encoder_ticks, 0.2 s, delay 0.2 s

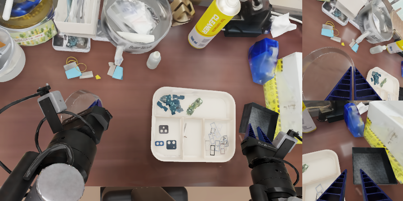R joints -7 -50 58 -134 32 87 1, 314 -255 82, 78 -27 -57, -33 -94 0, 31. L joints -76 89 -109 -133 177 -39 117, 388 232 136, 68 -21 -70, 31 -78 54, 6. Camera 313 214 720, 13 -21 -97, -3 -98 20
1972,1479,2705,519,2411,3043,2063,31,1183,3058,811,534,4064,1604,3384,6

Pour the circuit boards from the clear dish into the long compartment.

1972,1479,2705,519,2411,3043,2063,31,1233,3067,810,520,4005,1561,3455,0
